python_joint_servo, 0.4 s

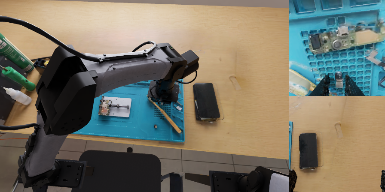R joints -14 77 99 -85 -7 -12, 270 -354 309, 47 1 -88, 0 -100 -2, 94. L joints -52 134 108 -64 0 -45, 275 -44 13, 0 1 -100, -14 -99 -1, 20. Camera 31 -9 557, 43 6 -90, 7 -100 -3
right.servo_j([-0.242, 1.335, 1.723, -1.484, -0.118, -0.212])
right.gripper.move(0.094)
left.servo_j([-0.913, 2.335, 1.881, -1.118, -0.003, -0.784])
left.gripper.move(0.020)

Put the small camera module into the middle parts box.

left.servo_j([-0.915, 2.351, 1.879, -1.107, -0.003, -0.796])
left.gripper.move(0.000)
